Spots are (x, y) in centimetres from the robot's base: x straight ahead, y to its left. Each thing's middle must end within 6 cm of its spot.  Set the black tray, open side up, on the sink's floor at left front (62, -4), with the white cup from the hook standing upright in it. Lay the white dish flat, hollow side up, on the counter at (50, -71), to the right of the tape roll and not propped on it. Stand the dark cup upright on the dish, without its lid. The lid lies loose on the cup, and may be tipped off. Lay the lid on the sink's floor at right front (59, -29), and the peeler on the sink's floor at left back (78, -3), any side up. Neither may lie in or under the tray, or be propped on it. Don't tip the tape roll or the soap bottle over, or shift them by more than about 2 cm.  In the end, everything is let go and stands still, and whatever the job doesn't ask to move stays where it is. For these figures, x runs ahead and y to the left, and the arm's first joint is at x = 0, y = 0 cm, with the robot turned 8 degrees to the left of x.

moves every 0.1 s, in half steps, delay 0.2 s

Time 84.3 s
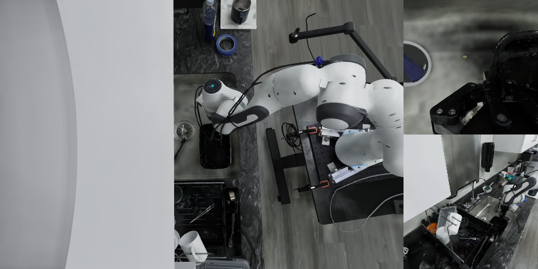C580 R514820316508597477501476403014e593674312

R454548498501500506490
R456532498
R460518498
R464508497
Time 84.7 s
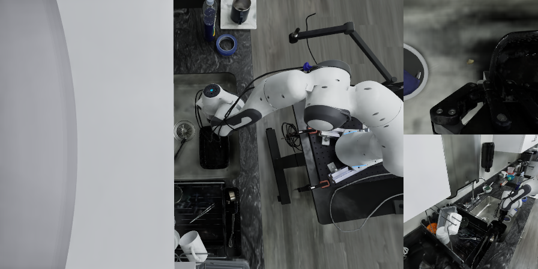C580 R513830317507597476501476403014e590683313

R467504495
R469504495
R475504494500500504521
R484502495500502502521
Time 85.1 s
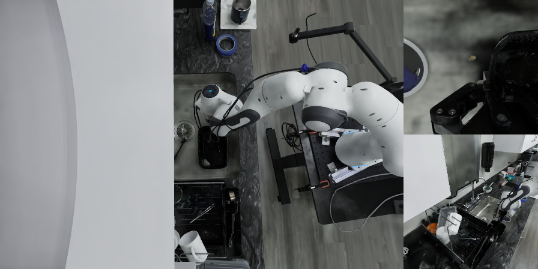C580 R510831317506597476502476403014e589685313

R492502499500502502521
R498500500500502500512
hold
hold
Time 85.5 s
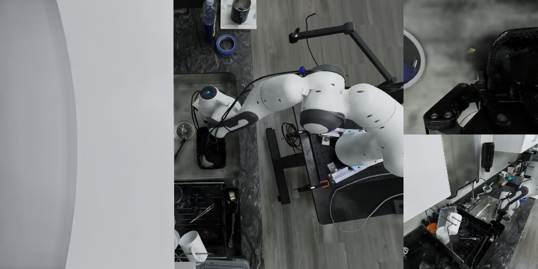C580 R508832316505597477502477403035e589687312

R502496500
R502496498
R502496498
R502496498
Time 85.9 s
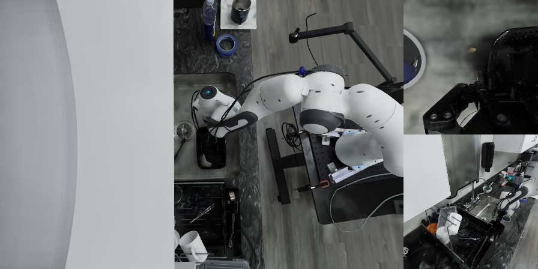C580 R508832316505597477502477403035e589686311

R502496498
R502496498
R502496498
R502496498
R502496500
R502496500
R502496500
R502496500
R504498500
R504498500
R504500498
R504500498
R504500498
R504500498
R504500498
R504500498
R504500500
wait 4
R498460504
R499424508
R499376506496502500500
R500342504492502499500
R505322486484504499500
R505314465476504498500
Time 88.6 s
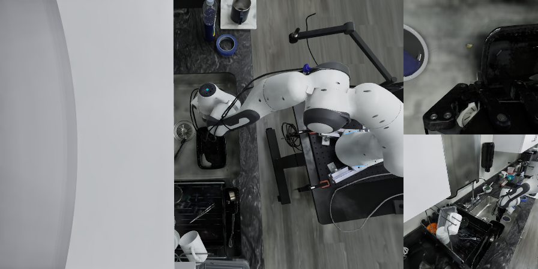C580 R507819317505597476501476403035e592678311

R508320449470504499500
R507328443468504499500
R503338442466504499500
R501344444466504499500
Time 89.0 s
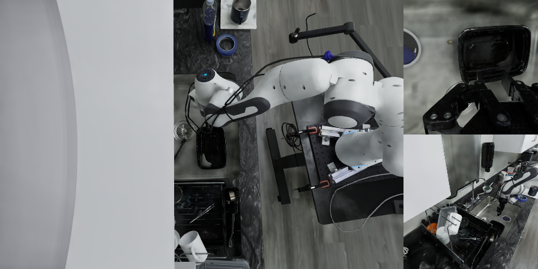C580 R506791311507593464498464407035e599664312

R495354440468504501500
R491362439468504501500
R482374429470506501500
R475384422470506501500
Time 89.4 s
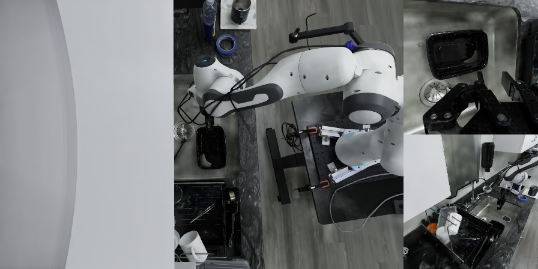C580 R507768301507586449496449414035e605655312

R466398411472508500500
R459408401472508500500
R452420390472506500500
R447428382472506500500
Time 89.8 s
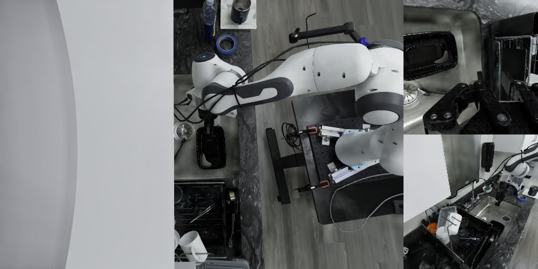C580 R505751286507577437493438422035e608650310

R442438373474506500500
R438444363476508500500
R433448355476508498500
R427450352476508500500
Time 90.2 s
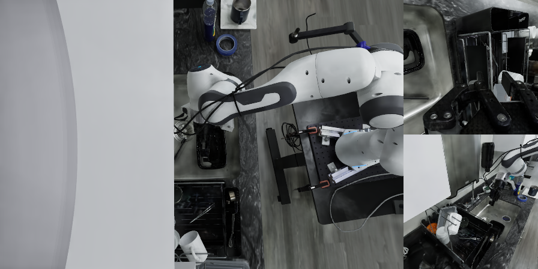C580 R501741265507569428492428431035e607650307

R423452352476510500500
R419454353476510502500
R421460360476510502500
R424462366476512502500
